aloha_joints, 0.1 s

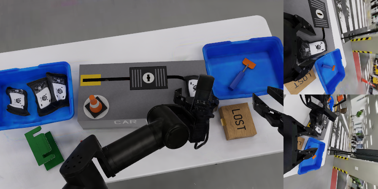R joints -8 -117 59 -138 -80 -31 -19, 402 -336 286, 85 23 -47, 27 -96 0, 48. L joints -52 1 -74 -80 83 30 62, 497 -181 127, 65 -24 -72, -36 -93 -1, 100. Camera 139 71 1118, 36 -6 -93, -16 -99 0
[-0.901, 0.022, -1.298, -1.392, 1.456, 0.529, 1.075, 0.96, -0.137, -2.045, 1.031, -2.402, -1.404, -0.535, -0.326, 0.46]

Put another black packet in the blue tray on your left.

[-0.901, 0.021, -1.298, -1.391, 1.457, 0.528, 1.076, 0.84, -0.137, -2.045, 1.031, -2.402, -1.404, -0.535, -0.326, 0.46]
